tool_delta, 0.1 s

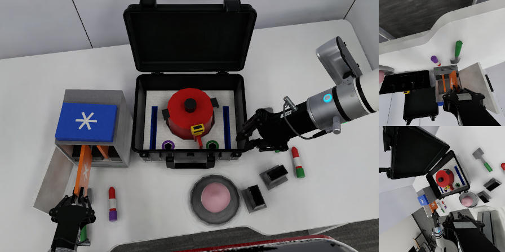R 108 574 236, -70 71 -4, 66 62 -43, 21. L -241 719 170, -1 35 94, -100 -8 2, 8. Camera 827, 0 91 42, 100 0 0

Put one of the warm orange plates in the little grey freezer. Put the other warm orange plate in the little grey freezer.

R500500500500500500501 L491499526500500499492
